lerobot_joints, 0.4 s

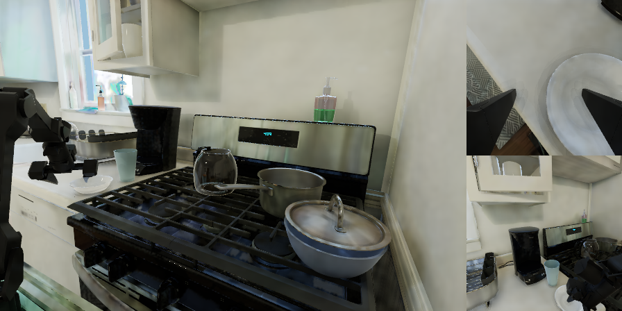R joints 52 117 87 -22 2 2, 327 415 39, 40 46 -79, 76 -65 0, 86. Camera -74 -462 319, 86 47 -21, 49 -87 4
{"j1.pos": 52.4, "j2.pos": 116.9, "j3.pos": 87.0, "j4.pos": -22.4, "j5.pos": 1.9, "j6.pos": 2.4, "grip.pos": 100}

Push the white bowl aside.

{"j1.pos": 54.8, "j2.pos": 119.6, "j3.pos": 88.8, "j4.pos": -21.4, "j5.pos": 2.5, "j6.pos": 3.1, "grip.pos": 100}
